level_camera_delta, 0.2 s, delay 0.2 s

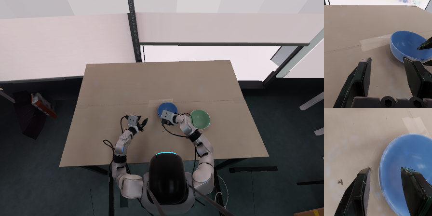R 30 903 415, -58 72 38, 32 -24 92, 34. L -99 858 395, 48 30 83, 88 -19 -44, 40. Camera 975, 1 88 48, 100 -1 0

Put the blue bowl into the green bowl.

R497517500499500499494 L500500500500500500501
